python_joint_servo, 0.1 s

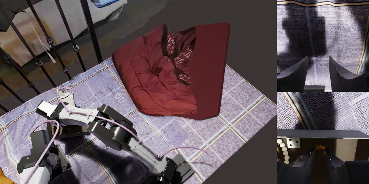R joints 29 134 104 -43 25 53, 461 -13 34, 45 -25 -86, -47 -88 0, 18. L joints -20 86 61 -50 -5 -19, 263 118 114, 26 0 -96, -1 -100 0, 36. Camera -37 -30 958, 41 -31 -86, -60 -80 0
right.servo_j([0.502, 2.338, 1.822, -0.746, 0.445, 0.920])
right.gripper.move(0.018)
left.servo_j([-0.346, 1.509, 1.065, -0.876, -0.085, -0.328])
left.gripper.move(0.036)

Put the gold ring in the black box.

right.servo_j([0.495, 2.349, 1.825, -0.728, 0.491, 0.936])
right.gripper.move(0.014)
left.gripper.move(0.037)
